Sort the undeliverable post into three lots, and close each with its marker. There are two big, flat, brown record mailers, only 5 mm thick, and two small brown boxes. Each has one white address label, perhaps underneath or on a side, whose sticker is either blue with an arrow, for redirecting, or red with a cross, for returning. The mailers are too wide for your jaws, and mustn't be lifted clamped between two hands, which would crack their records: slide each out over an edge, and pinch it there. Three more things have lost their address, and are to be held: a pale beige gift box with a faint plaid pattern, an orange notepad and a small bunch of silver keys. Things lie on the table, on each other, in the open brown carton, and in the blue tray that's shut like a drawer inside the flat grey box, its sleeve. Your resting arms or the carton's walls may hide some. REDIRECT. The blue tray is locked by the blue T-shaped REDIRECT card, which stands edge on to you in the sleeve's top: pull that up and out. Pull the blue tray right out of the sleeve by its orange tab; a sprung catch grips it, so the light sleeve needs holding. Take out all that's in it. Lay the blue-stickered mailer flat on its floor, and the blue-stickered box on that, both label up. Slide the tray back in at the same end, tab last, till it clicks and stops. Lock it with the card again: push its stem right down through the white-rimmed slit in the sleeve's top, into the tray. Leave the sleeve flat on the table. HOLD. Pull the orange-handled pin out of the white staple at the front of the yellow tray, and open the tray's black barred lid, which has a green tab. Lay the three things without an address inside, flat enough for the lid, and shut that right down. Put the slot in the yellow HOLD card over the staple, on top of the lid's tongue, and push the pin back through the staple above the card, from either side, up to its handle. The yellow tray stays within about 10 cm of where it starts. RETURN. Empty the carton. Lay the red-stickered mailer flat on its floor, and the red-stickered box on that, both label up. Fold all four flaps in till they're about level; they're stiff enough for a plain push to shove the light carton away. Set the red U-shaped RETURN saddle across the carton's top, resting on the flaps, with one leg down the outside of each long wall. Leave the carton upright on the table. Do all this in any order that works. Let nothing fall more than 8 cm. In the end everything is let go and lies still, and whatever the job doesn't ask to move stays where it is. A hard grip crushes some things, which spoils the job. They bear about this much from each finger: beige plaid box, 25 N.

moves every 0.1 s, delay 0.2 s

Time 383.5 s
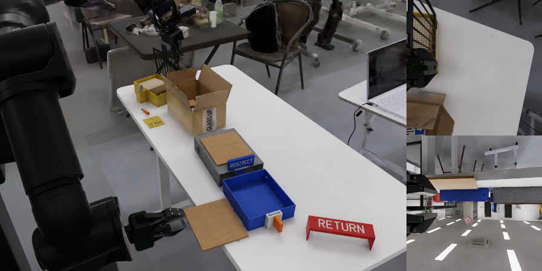C534 R486679422593500537500400500031e450617351 L474649611526594523565501424008e390572570

L482503485512501486500
L481505485512501486500
L482507486513500486500
L482509486512500486500
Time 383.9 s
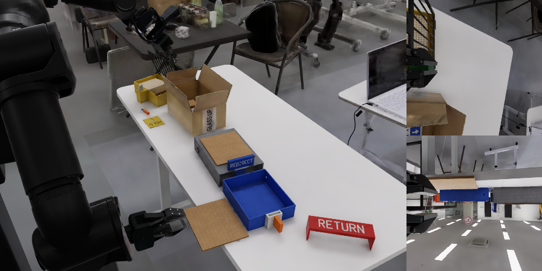C534 R486679422593500537500400500031e450617351 L468650606546580539565500424008e368573571

L482512486512500487500
L481514486512500487500
L480519484509500490500
L478525483506500493500
